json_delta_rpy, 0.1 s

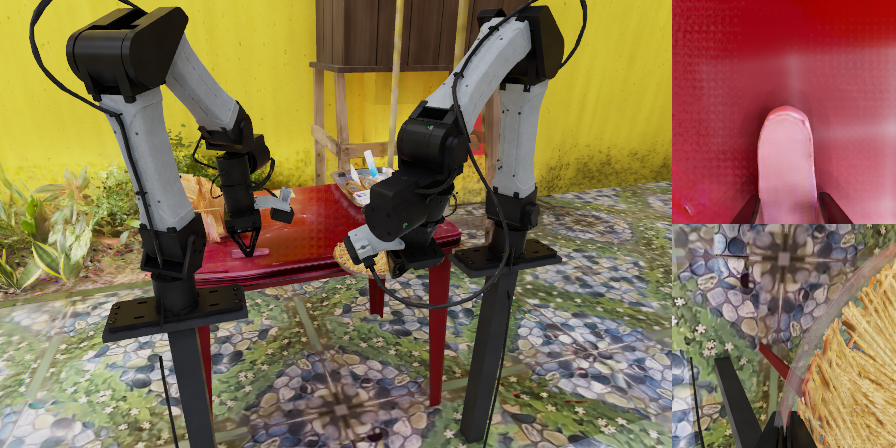R -61 -39 49, 38 6 -92, 92 8 38, 3. L 163 182 16, -1 -8 -100, -100 6 0, 22. Camera -598 231 395, 88 -27 -40, -29 -96 0

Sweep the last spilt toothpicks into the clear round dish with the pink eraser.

{"right": {"position": {"x": 11.3, "y": -6.5, "z": 1.2}, "rotation": {"roll": 0.0, "pitch": -0.1, "yaw": -1.9}, "grip": 0.00}, "left": {"position": {"x": -0.4, "y": -0.2, "z": -0.1}, "grip": 0.18}}
